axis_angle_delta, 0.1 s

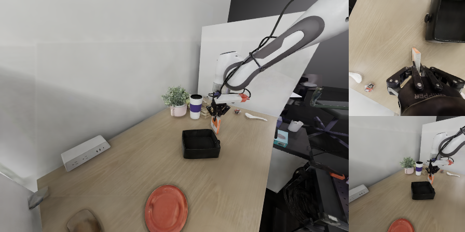R 655 -63 79, -3 2 -100, 74 67 0, 14. Camera 485 521 463, 55 -65 -53, -78 -63 -4

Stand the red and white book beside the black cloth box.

position: 0.5 -0.4 -0.2; rotation: -0.58 -0.81 0.07 1.6; gripper: 0.0
